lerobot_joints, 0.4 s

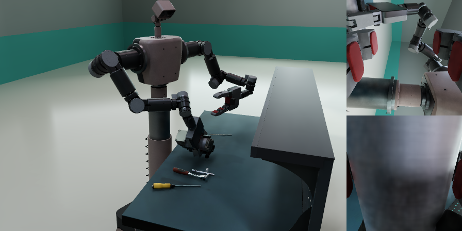R joints -60 102 -144 61 53 -67 27, 317 43 59, -20 63 -75, -20 73 66, 9. L joints -94 -62 92 -75 -118 95 5, 301 177 292, 2 -100 0, 6 1 100, 96. Torso joints 177. Base. Camera 1332 -1318 883, -64 69 -34, 74 68 0
{"right_j1.pos": -60.1, "right_j2.pos": 102.0, "right_j3.pos": -143.7, "right_j4.pos": 61.5, "right_j5.pos": 53.1, "right_j6.pos": -67.2, "right_j7.pos": 27.0, "right_grip.pos": 8, "left_j1.pos": -94.1, "left_j2.pos": -62.0, "left_j3.pos": 91.9, "left_j4.pos": -74.5, "left_j5.pos": -118.1, "left_j6.pos": 94.7, "left_j7.pos": 4.8, "left_grip.pos": 91, "t1.pos": 177.0, "forward.pos": 0.0, "left.pos": 0.0, "turn_left.pos": 0.0}

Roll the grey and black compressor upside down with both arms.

{"right_j1.pos": -59.7, "right_j2.pos": 102.5, "right_j3.pos": -144.1, "right_j4.pos": 61.6, "right_j5.pos": 52.7, "right_j6.pos": -67.3, "right_j7.pos": 28.3, "right_grip.pos": 79, "left_j1.pos": -94.1, "left_j2.pos": -62.0, "left_j3.pos": 91.9, "left_j4.pos": -74.5, "left_j5.pos": -118.1, "left_j6.pos": 94.7, "left_j7.pos": 4.8, "left_grip.pos": 91, "t1.pos": 177.0, "forward.pos": 0.0, "left.pos": 0.0, "turn_left.pos": -0.3}
